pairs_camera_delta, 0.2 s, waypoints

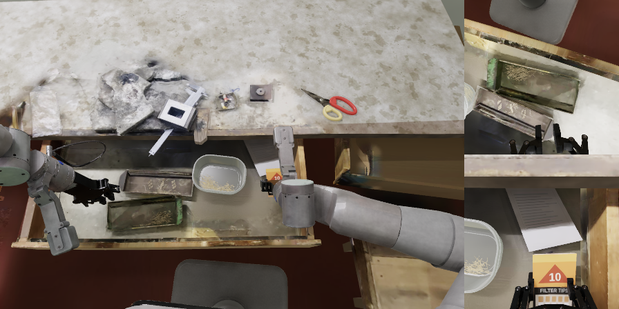R 118 75 801, -2 -7 100, 100 -4 2, 42. L -307 106 713, 26 41 88, -91 40 9, 16. Camera 843, 0 -40 -92

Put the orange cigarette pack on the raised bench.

R: position x=+4 y=-28 z=-23 rotation rx=+0.1 ry=-0.2 rz=-0.5 grip=-4 | L: position x=+0 y=+0 z=+0 grip=+1
